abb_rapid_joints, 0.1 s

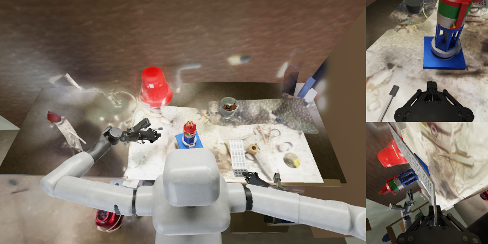R joints 39 120 -115 -121 138 29 48, 169 -298 97, 64 67 -36, -51 2 -86, 3. L joints -87 76 110 -105 -63 0 -39, 404 154 123, 26 -83 -50, -95 -30 0, 0. Camera -124 25 1135, 52 -1 -86, -3 -100 -1
T_ROB_R: MoveAbsJ [39.3,120.4,-114.6,-121.2,137.9,28.8,48.4], vmax, fine, tool0;
T_ROB_R: g_MoveTo 2.9;
T_ROB_L: MoveAbsJ [-86.7,76.0,110.5,-104.8,-63.5,0.0,-39.2], vmax, fine, tool0;
T_ROB_L: g_MoveTo 0.0;

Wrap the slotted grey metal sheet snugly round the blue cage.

T_ROB_R: MoveAbsJ [39.2,121.5,-113.2,-122.3,138.5,29.5,47.7], vmax, fine, tool0;
T_ROB_R: g_MoveTo 0.0;
